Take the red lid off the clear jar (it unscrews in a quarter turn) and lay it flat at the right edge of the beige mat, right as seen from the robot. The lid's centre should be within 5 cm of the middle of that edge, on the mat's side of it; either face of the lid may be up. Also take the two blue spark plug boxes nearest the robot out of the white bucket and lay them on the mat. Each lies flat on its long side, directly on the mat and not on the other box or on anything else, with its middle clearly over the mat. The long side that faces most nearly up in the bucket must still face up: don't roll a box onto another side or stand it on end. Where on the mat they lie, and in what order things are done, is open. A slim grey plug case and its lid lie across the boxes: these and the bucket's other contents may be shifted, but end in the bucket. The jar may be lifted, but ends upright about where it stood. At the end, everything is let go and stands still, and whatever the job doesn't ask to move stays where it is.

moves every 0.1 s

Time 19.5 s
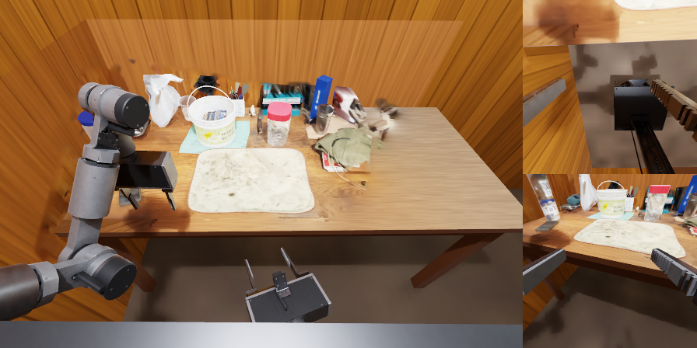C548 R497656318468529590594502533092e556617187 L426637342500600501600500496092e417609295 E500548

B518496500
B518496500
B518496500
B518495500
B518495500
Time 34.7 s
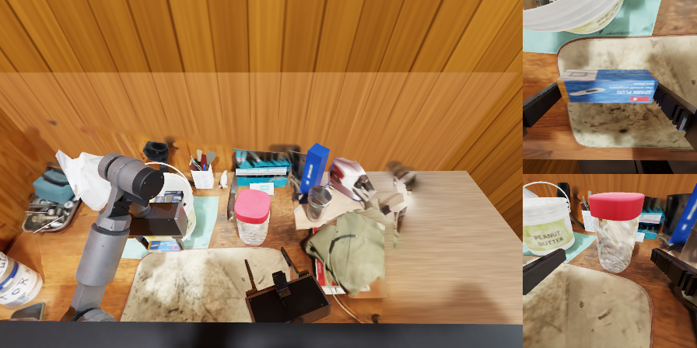C548 R497656318468529590594502533092e556617187 L431663324501600501600499499084e418627271 E500548

L508551484
L507546485
L504535490
L502526494
L501521497
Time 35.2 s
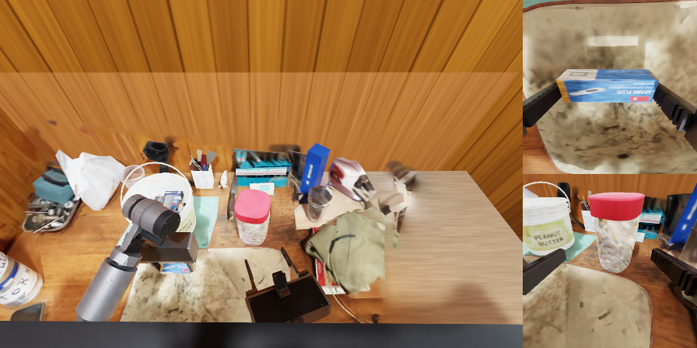C548 R497656318468529590594502533092e556617187 L434684319501600501600499499084e415634258 E500548

L500519498
L499513500
L499508500
L500504500
hold
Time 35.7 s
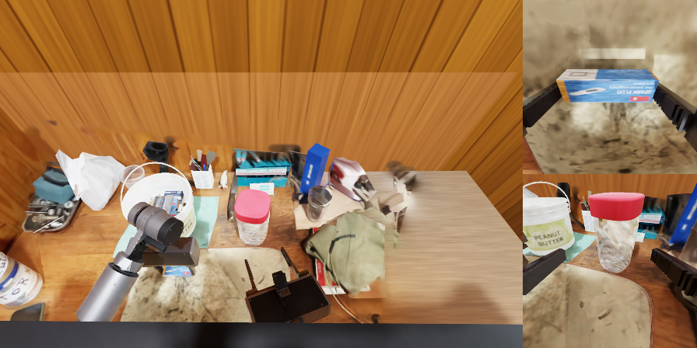C548 R497656318468529590594502533092e556617187 L434689319500600501600500499084e414634256 E500548

hold
hold
L500499500500500500514
L500499500500499500509
L500500500500500500505
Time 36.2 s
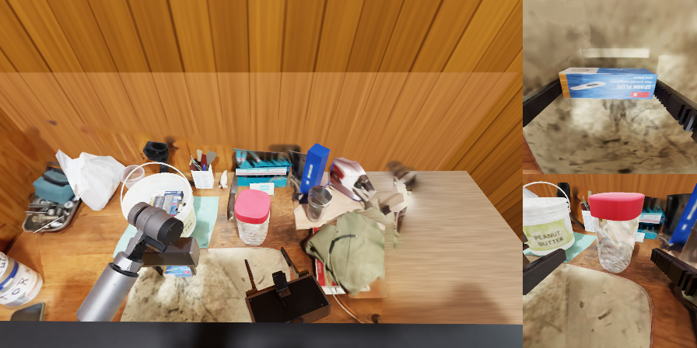C548 R497656318468529590594502533092e556617187 L434689319500600501600500500091e414634256 E500548

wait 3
L500499500
hold
L500490500
L500481500
L500469501500505500500
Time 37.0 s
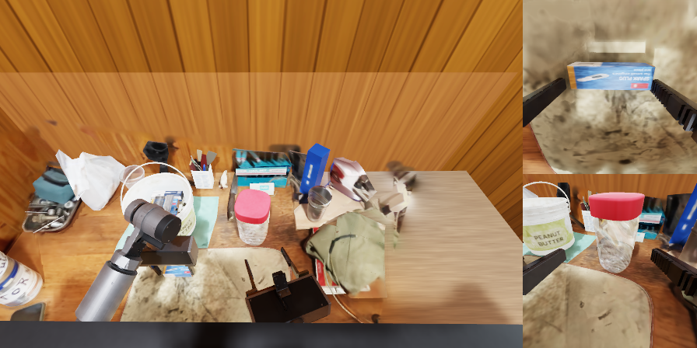C548 R497656318468529590594502533092e556617187 L433684318500600500600500498091e414633259 E500548

L500458503500511500500
L499453506500522500460
L498449509500532500460
L498448511501534500461
L498449510501533500474
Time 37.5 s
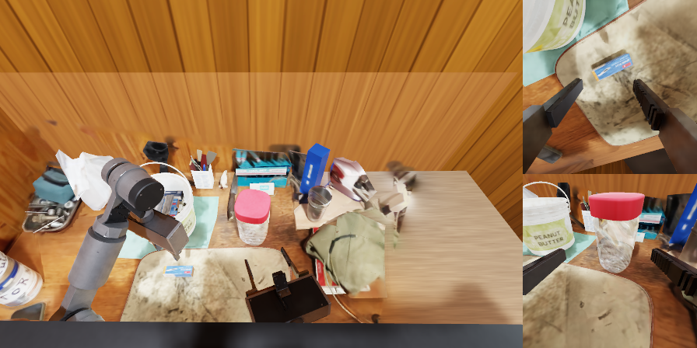C548 R497656318468529590594502533092e556617187 L433658322501600500586499450051e412626275 E500548

L497459516500531500487
L496469523500530500495
L493483534501531500500
L491493544501531500500
L490499547500531500500
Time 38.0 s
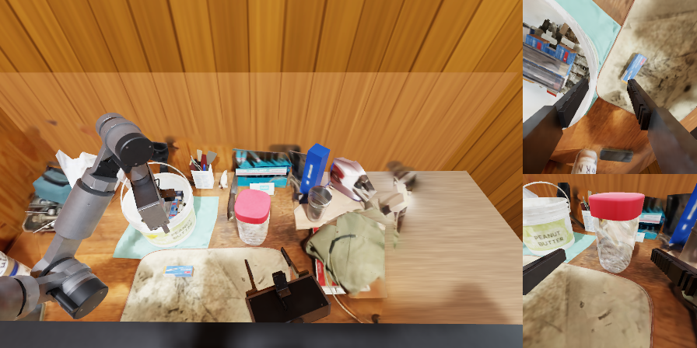C548 R497656318468529590594502533092e556617187 L430648338501600500541499409042e403614293 E500548

L491500550500532500500
L491505542500527500500
L494508532501523499500
L496519519501514500500
L498528509501504500500
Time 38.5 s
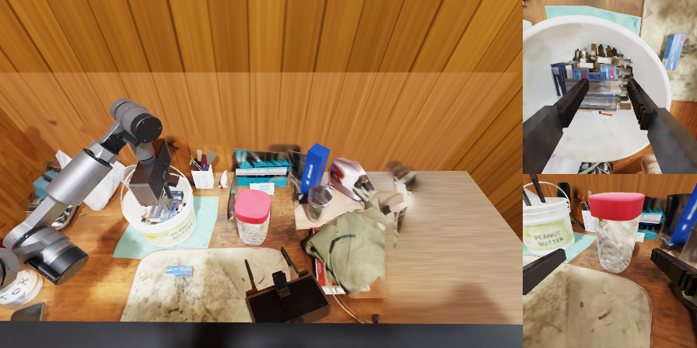C548 R497656318468529590594502533092e556617187 L427653356501600500502500400042e395603301 E500548

L500523504
L500516500500501500500
L500508500
hold
hold
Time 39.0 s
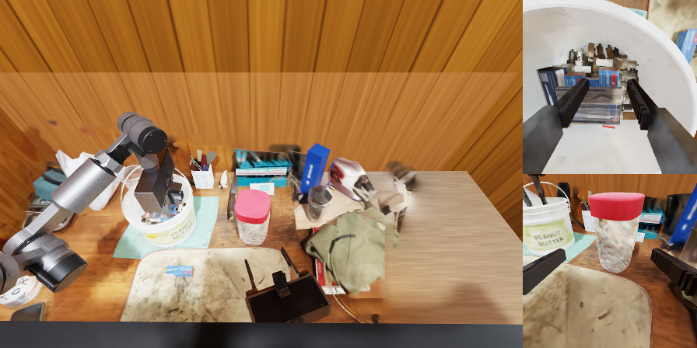C548 R497656318468529590594502533092e556617187 L427661356501600500501500400042e394606299 E500548

hold
L500505500
L500512500500501500500
L500516500
L500518500
L500516500
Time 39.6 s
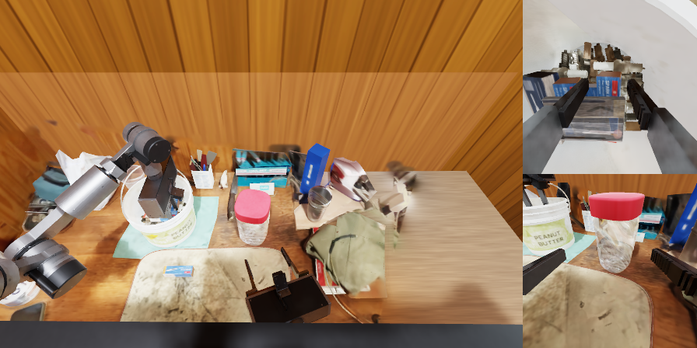C548 R497656318468529590594502533092e556617187 L427667356501600500500500400042e394608298 E500548

L500514500
L500507500
hold
L500500500499501500467
L500500500500501500467
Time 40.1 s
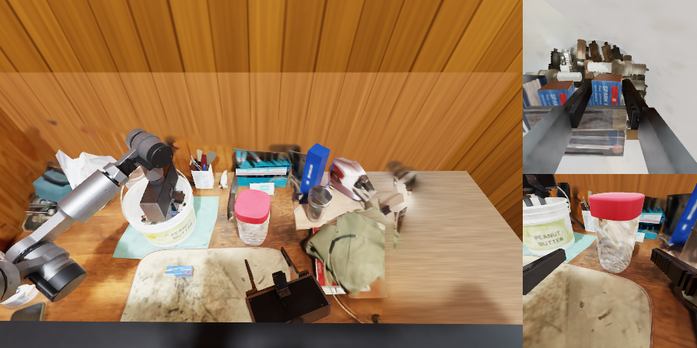C548 R497656318468529590594502533092e556617187 L427672356501600499499499400028e394609297 E500548

L500499501500500500478
L500500500499500500485
L500500499500500500485
L500499500500500500485
hold
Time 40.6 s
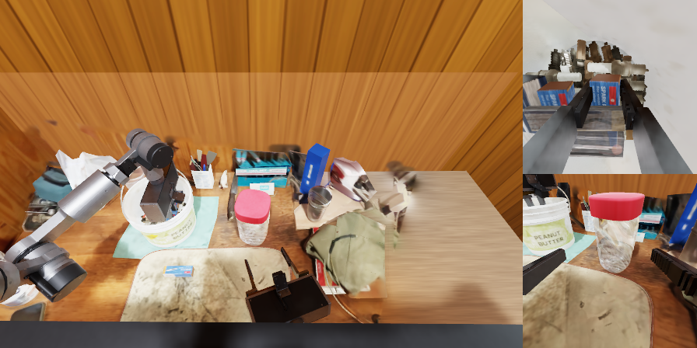C548 R497656318468529590594502533092e556617187 L427672356501600499499499400025e394609297 E500548

hold
hold
hold
L499499494
L498499488
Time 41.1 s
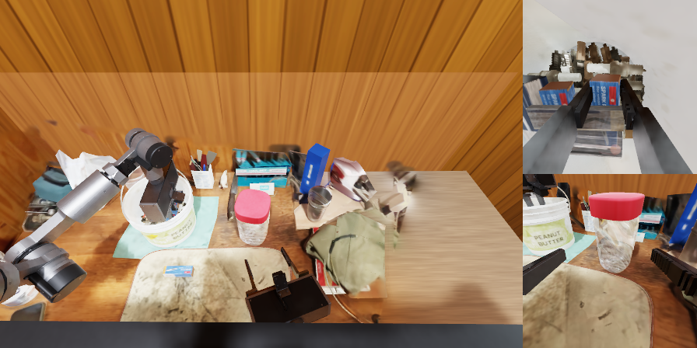C548 R497656318468529590594502533092e556617187 L427671355501600500499500400025e393609296 E500548

L497500483
L496500481
L497491488
L498483494
L499472498
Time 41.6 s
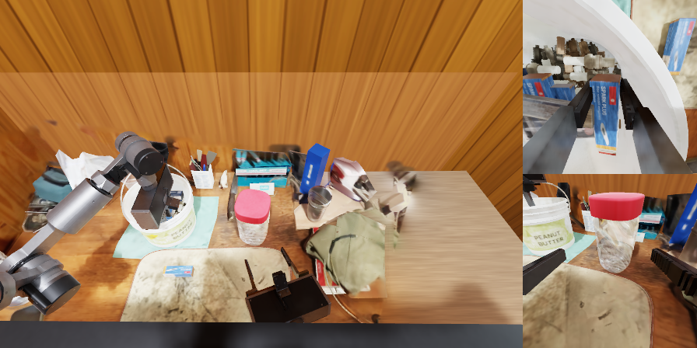C548 R497656318468529590594502533092e556617187 L426668348501600499499499400025e391613293 E500548

L499464500
L500459501
L500457500
L500468501
L500481501
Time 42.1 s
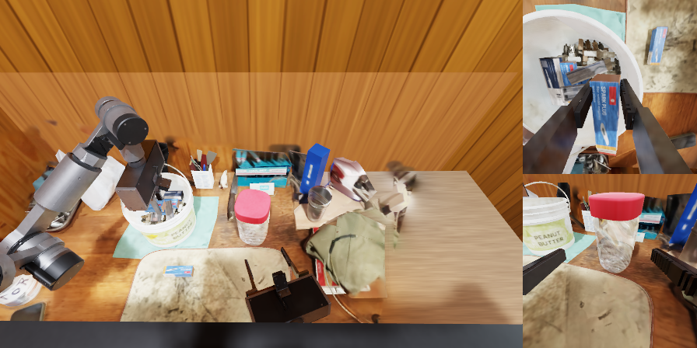C548 R497656318468529590594502533092e556617187 L425647348500600499499499400025e392605300 E500548

L500491500
L500497500
hold
hold
L503500494
L505500487
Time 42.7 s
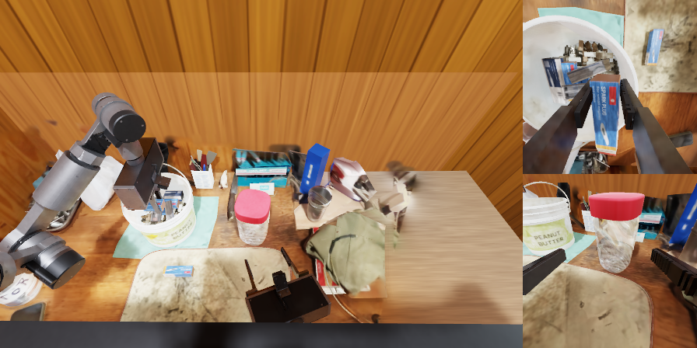C548 R497656318468529590594502533092e556617187 L426645347501600500500500400025e393606299 E500548

L509499473
L513500460
L517507452
L518513448
L515530454
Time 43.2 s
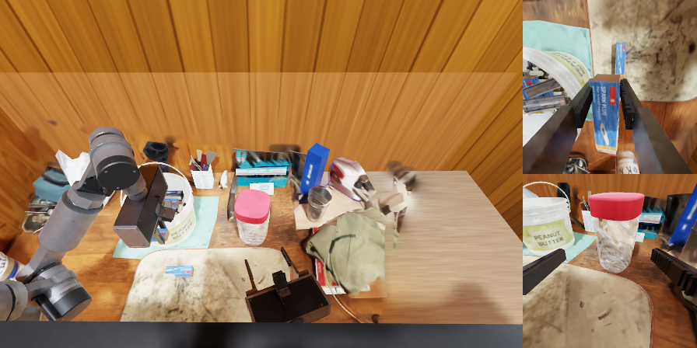C548 R497656318468529590594502533092e556617187 L434650324501600500500500400025e397618288 E500548

L514543460
L512549463
L511552463e486523461
L510548468e487518464
L508543472
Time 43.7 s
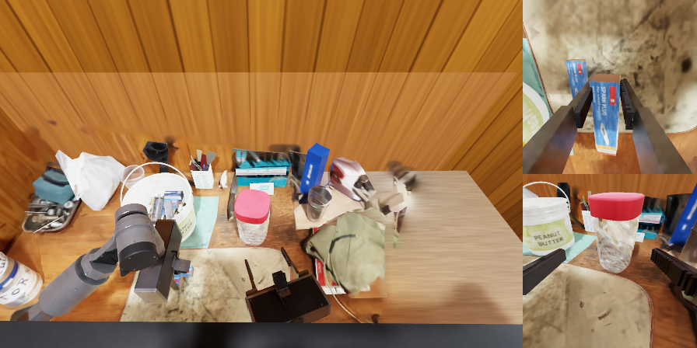C548 R497656318468529590594502533092e556617187 L440675306501600500499500400025e392631269 E500548

L505534480
L503526489
L501521495e503506483
L500520498e505506484
L501514499
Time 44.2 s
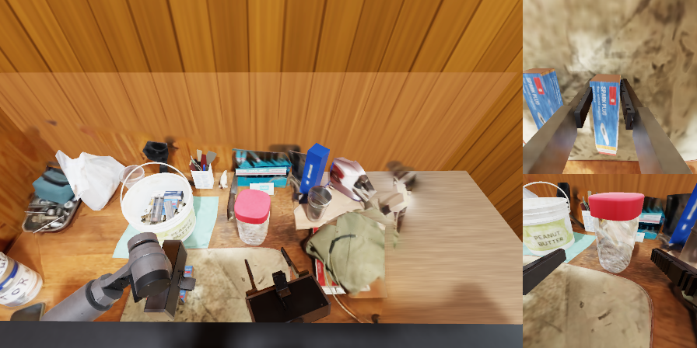C548 R497656318468529590594502533092e556617187 L441688301501600499499499400025e391634260 E500548

L500508500
L500503500
hold
hold
hold
L499500500500500500520
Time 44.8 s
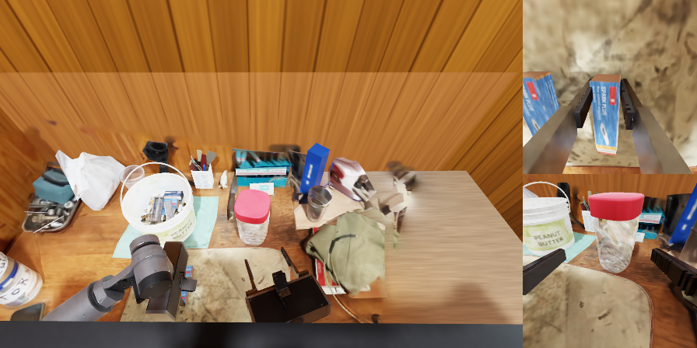C548 R497656318468529590594502533092e556617187 L441690301501600500499500400028e391634259 E500548

L499500500500500500520
L500500500500500500513
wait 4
L500499500
L500498500
L500487500
L500476500
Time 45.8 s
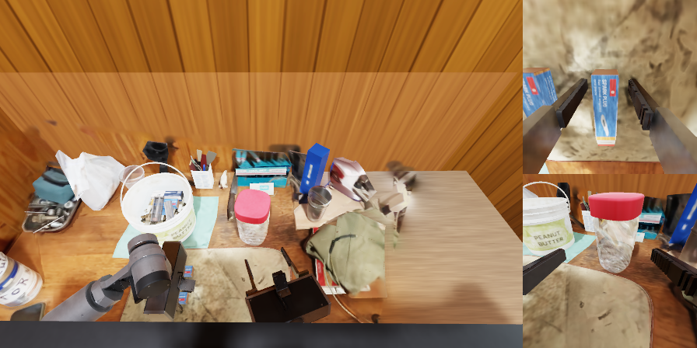C548 R497656318468529590594502533092e556617187 L441687301500600499499499400044e393634260 E500548

L503461503e522498510
L505449506e531495518
L513442512501500500525
L516440517501500500525
L518441519500500499515
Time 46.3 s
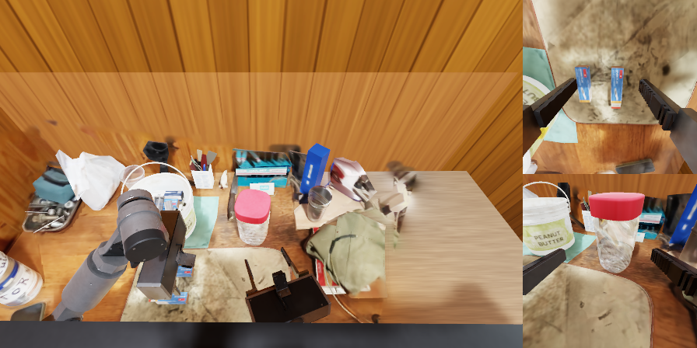C548 R497656318468529590594502533092e556617187 L445662305500600499500499400067e407630271 E500548

L517442521
L523449525502501499500
L527455531503501499500e522463537
L532465536505502497500e512464534
L536472541507504495500
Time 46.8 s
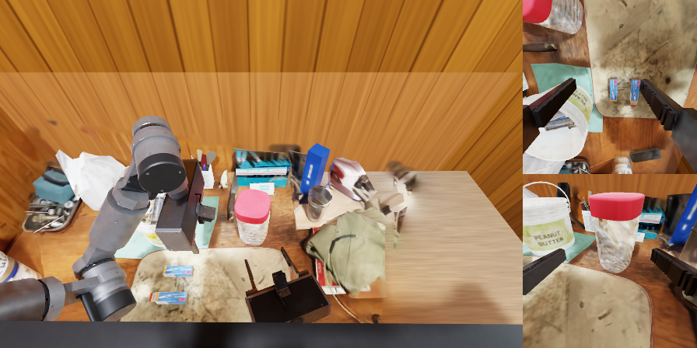C548 R497656318468529590594502533092e556617187 L458636320503600503498504400069e423612291 E500548

L539479544508504496500
L541483546508503496500
L537485543507503496500
L532488537505503497500
L522490526504501498500
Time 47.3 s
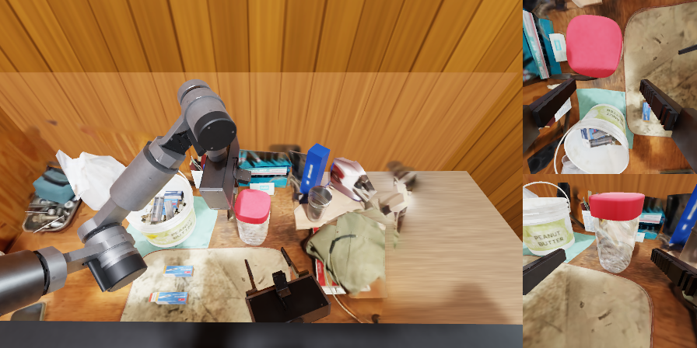C548 R497656318468529590594502533092e556617187 L479628344511598515492516402069e428597300 E500548

L513494515503500498500
L507497506
hold
hold
hold
R500505503499500500500 L501501501499500501500
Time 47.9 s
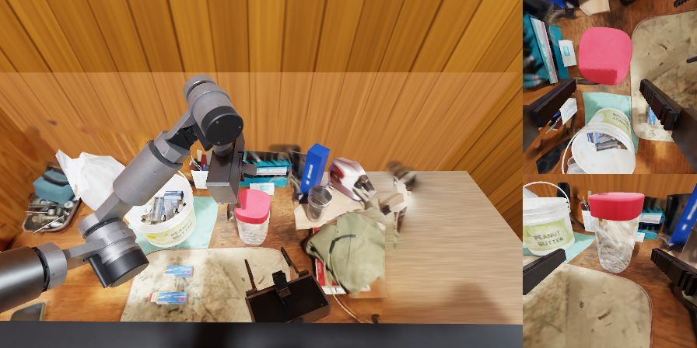C548 R497657319468530590594501533092e556618188 L482627346512598517492518402069e430594301 E500548

R500511506498500499500 L502504502498500502500
R500523513496499498500 L505508505496499503500
R499534519494499497500 L508512507494498503500
R499542525492499497500 L510515508493498504500
R499548528490499497500 L512518509491498505500
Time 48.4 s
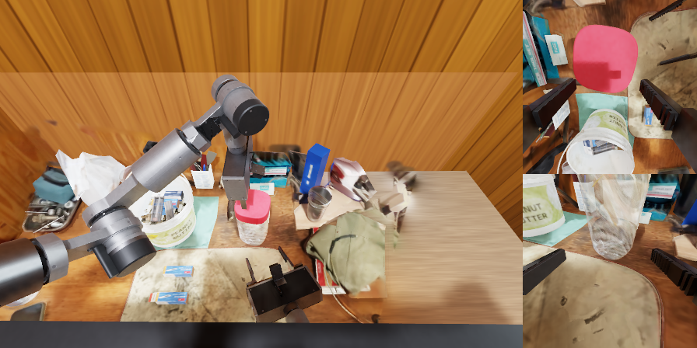C548 R497672326468539586594501534092e555624198 L485634349506599508494509401069e434588302 E500548

R497538529493500497500 L510516509492498505500
R493528529496500498500 L508512508494498505500
R494515522 L507506506497499502500
R495507514 L505502503498499501500
R498501508 L502501501
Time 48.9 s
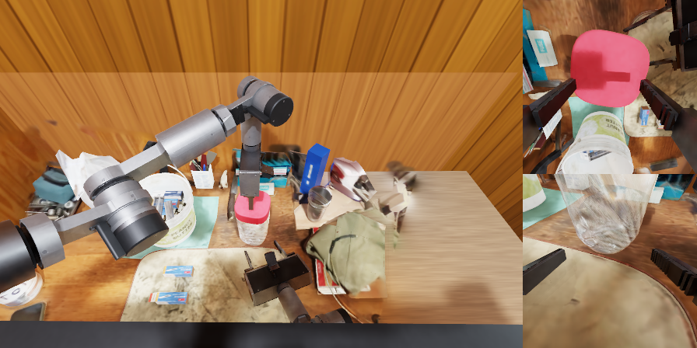C548 R495686338469547583594500535092e552628214 L489640353499600498497498400069e443571303 E500548

L501498501
hold
hold
L500505500
L500511499
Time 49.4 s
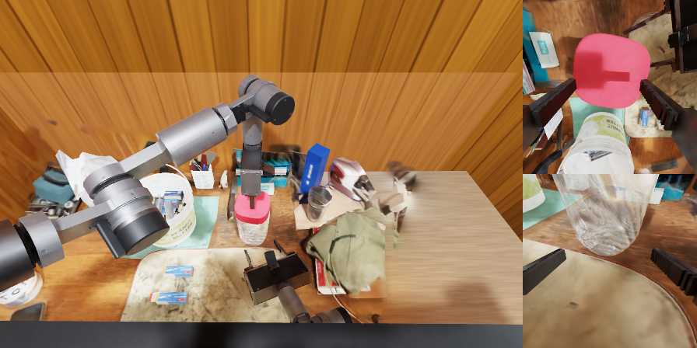C548 R495686339469547583594500535092e552628215 L489641353499600498497498400069e444570303 E500548

L501511499
L501512499
L500509500
L500507500
L500504500
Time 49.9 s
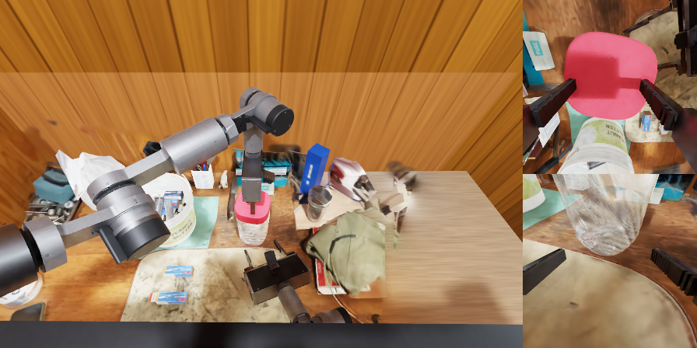C548 R495686339469547583594500535092e552628215 L490646353500600498497498400069e444573302 E500548

hold
hold
hold
L500501500501500500500
L500502500
hold
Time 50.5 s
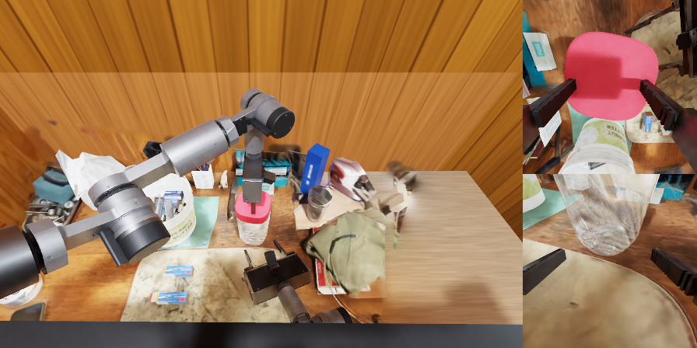C548 R495686339469547583594500535092e552628215 L490646353499600499496499400069e444574302 E500548

hold
hold
hold
L500501500
L500502500501500500500
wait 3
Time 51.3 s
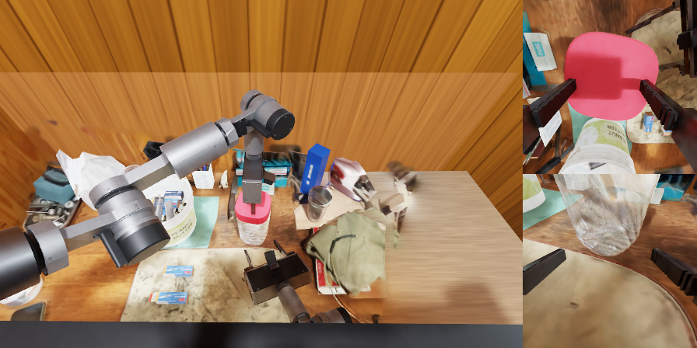C548 R495686339469547583594500535092e552628215 L490646353499600500496500400069e443575302 E500548

hold
L500500500500508500500
L500500500500516500500
L500500500500517500500
L500500500500517500500
L500501500501518500500
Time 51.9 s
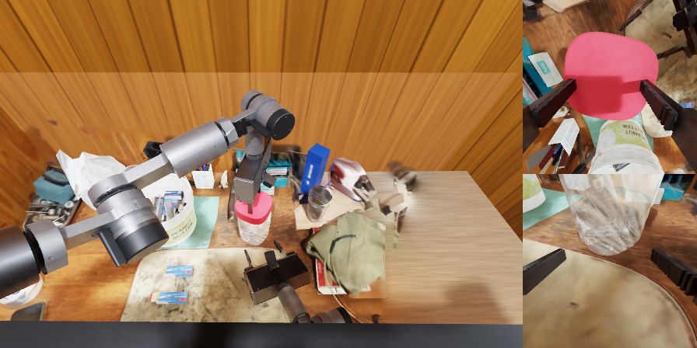C548 R495686339469547583594500535092e552628215 L490646353500600500468500405069e443575302 E500548

L500501499500518500500
L499501499500517500500
L499500500500517500500
L499501500500517500500
L500500500501518500500
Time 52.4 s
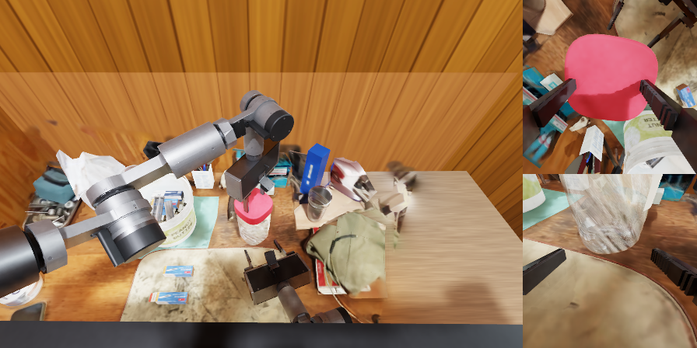C548 R495686339469547583594500535092e552628215 L490646353500600501441500419069e442575303 E500548

L499501499500518500500
L499501500500517500500e496496504
L500500500500517500500e496496503
L499500501500518500500
L500501500500518500500
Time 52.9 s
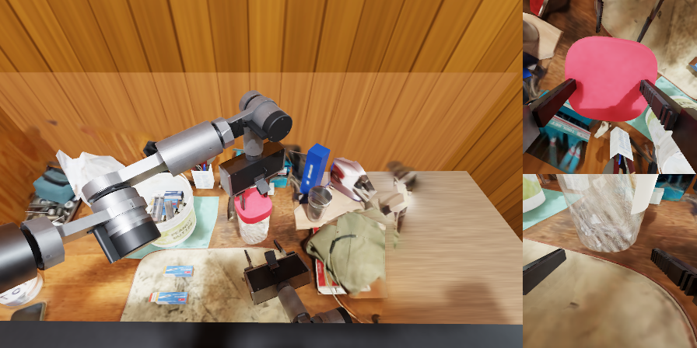C548 R495686339469547583594500535092e552628215 L490646353500600501416500446069e440575304 E500548

L500501500500518500500
L500500500500510500500
hold
hold
hold
R497500506
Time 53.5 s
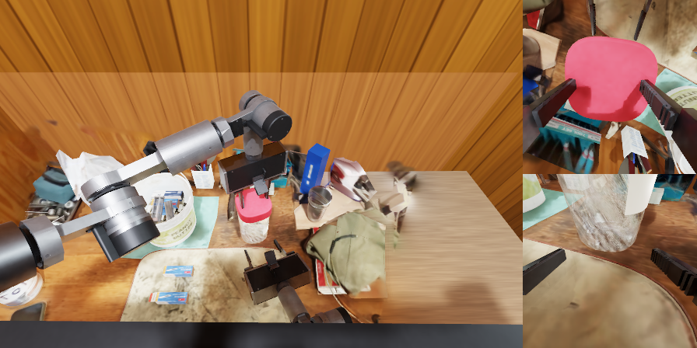C548 R495686340469547583594500535092e552628216 L490646353500600501410500456069e440574304 E500548

R495500512
R493499519501501501500
R491499524
R492499520
R494499515
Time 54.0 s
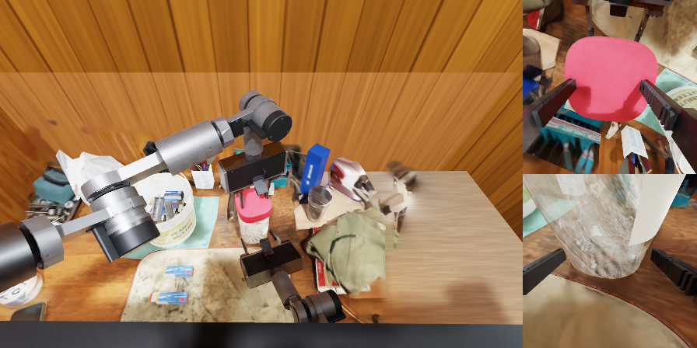C548 R491687349470546583594501534092e548628225 L490646353500600501410500456069e440574304 E500548

R496499511
R497499508
R498499504
hold
R500499500500500500460
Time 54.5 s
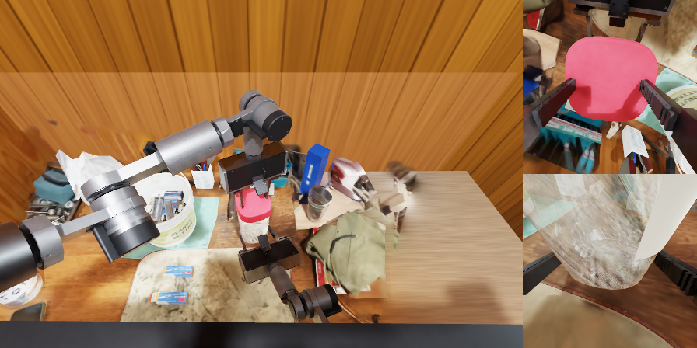C548 R490687352470546583594501534092e547627228 L490646353500600501410500457069e440574304 E500548

R500499500500500500460
R500499500500500500460
R500500500500500500460
R500500500500500500460
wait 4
L500501499
L499502499500500501500
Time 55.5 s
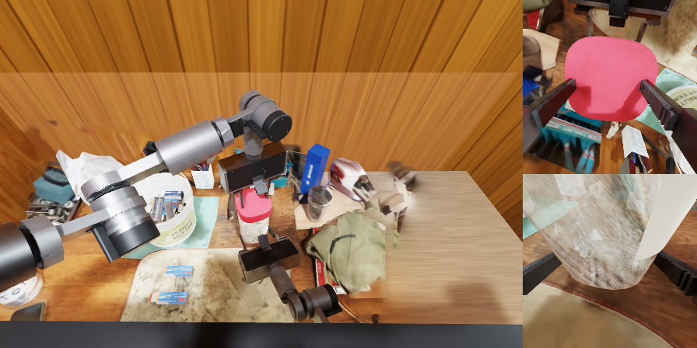C548 R490687352470546583594501534091e547627228 L490646353500600501410500457069e440574304 E500548

L499502499500495501500
L500501499500490500500
L500501499500487500500
L500501500500486501500
L500500500500486500500
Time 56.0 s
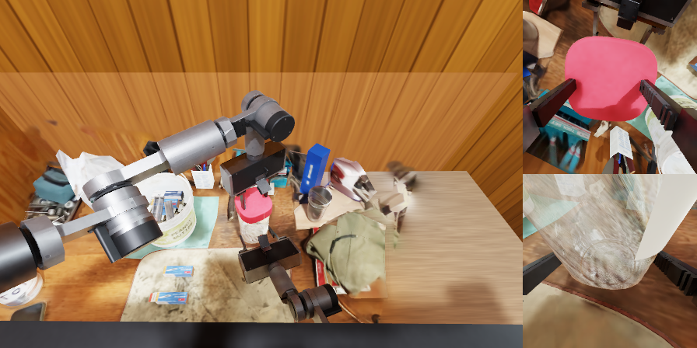C548 R490687352470546583594501534091e547627228 L491646353499600501420500440069e441574304 E500548

L500500499500486500500
L499502499500485500500
L500501499500484500500
L499501499500480500500
L500500499500477500500
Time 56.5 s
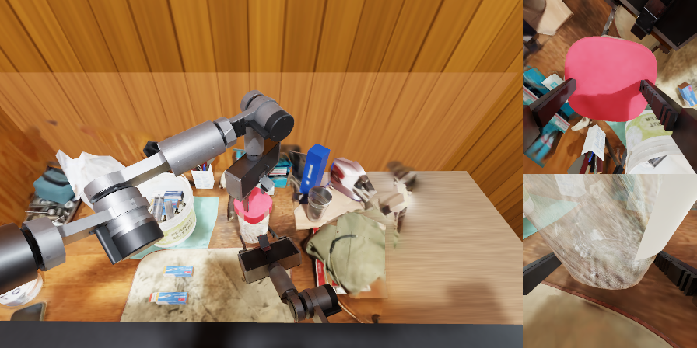C548 R490687352470546583594501534091e547627228 L491646353500600501444501417069e442574303 E500548

L499501499500477500500
L499501499500477500500
L500501499499477500500e502497499
L500501499499476501500e502496500
L500501499500476501500
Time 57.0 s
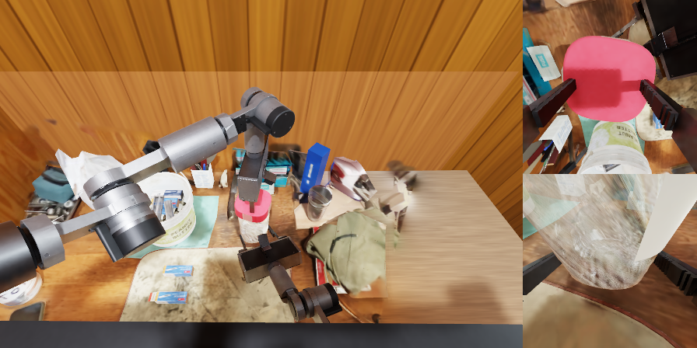C548 R490686352470547583594501534091e547627227 L491645353500600500482500402069e442572303 E500548

Re499496502 L500502499500477500500
Re499492502 L499501499500477500500
R501497501 L499500499500476500500
R500498501 L500501499500477500500
L500501499500477500500
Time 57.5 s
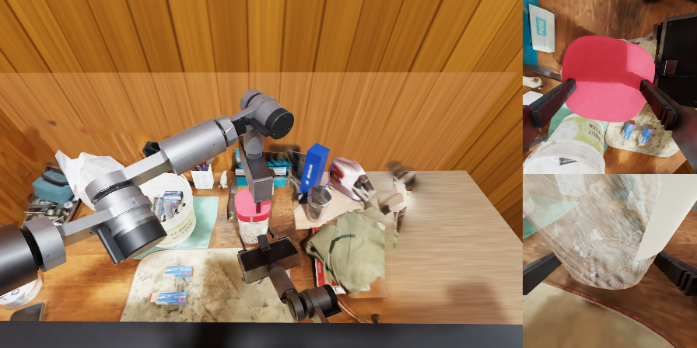C548 R490687352470547583594501534091e546627228 L490646354500600501531500405069e443574303 E500548

L499501499500476500500
L499501499500477500500
L500501499500477500500
L500501499499476500500
L500501499499477500500
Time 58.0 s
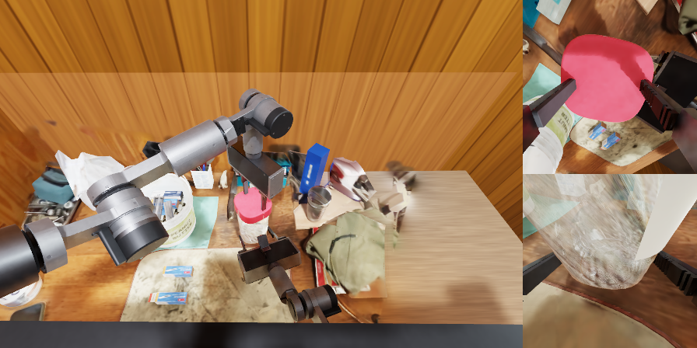C548 R490687352470547583594501534091e546627228 L490646354501600501569500428069e443574302 E500548

L500500498500477500500
L499500498500487500500
L499501498499497501500
L500501498
hold
